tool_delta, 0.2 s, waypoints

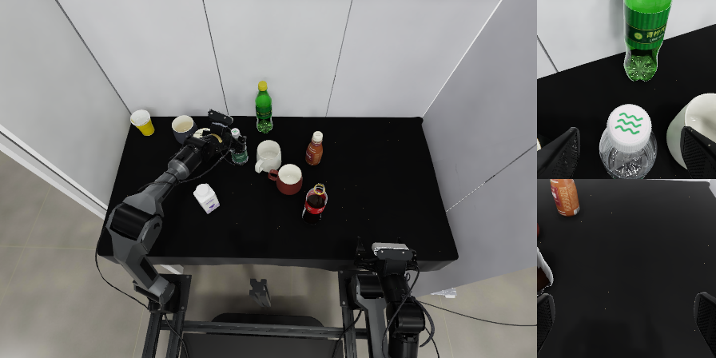R 283 793 220, 5 50 86, 100 -5 -3, 99. L -135 806 591, 32 66 68, 91 -1 -42, 71. Camera 977, -2 88 47, 100 2 0

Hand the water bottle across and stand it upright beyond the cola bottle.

L501501516501500500499
